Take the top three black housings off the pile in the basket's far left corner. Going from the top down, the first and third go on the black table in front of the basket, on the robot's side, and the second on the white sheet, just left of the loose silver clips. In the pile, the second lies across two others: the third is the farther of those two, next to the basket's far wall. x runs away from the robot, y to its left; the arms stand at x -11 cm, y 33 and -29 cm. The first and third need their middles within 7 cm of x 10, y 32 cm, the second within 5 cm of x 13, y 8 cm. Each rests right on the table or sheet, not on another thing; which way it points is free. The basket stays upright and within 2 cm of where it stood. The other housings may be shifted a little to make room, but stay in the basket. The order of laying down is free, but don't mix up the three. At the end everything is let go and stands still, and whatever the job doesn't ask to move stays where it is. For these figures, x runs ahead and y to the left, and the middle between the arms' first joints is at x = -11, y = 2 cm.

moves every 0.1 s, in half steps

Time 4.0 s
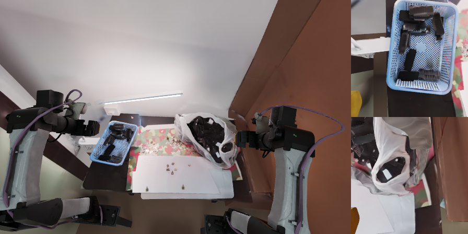C551 R581636330505588547599500490094 L404635343506588547600497493094

L505524503506500499500
L507548509514502500500
L512568512522502499500
L514562524534502499500
L515546534540502500500
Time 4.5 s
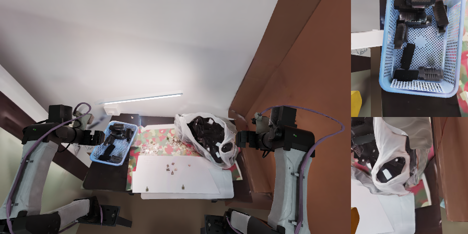C551 R581636330505588547599500490094 L405650341506588547600497493094

L514542544544502498500
L515542548544502498500
L515540548544502498500
L517540552544504498500
L520536558546504498500
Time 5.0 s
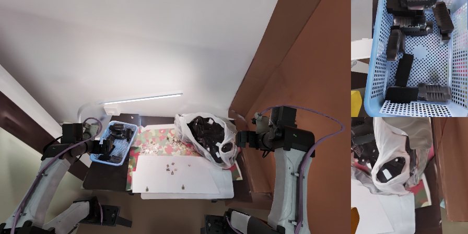C551 R581636330505588547599500490094 L408669344507579561600498491094

L518532558544504496500
L521526566544504496500
L520518574544504496500
L523514576544504496500
L517500562536502497500
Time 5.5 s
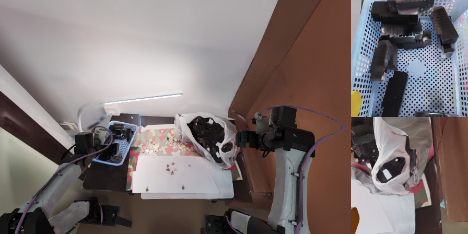C551 R581636330505588547599500490094 L411683351510570571599498488094

L514488559532500498500
L513478561530500498500
L512486557526500498500
L510494545520500497500
L507492537518500498500
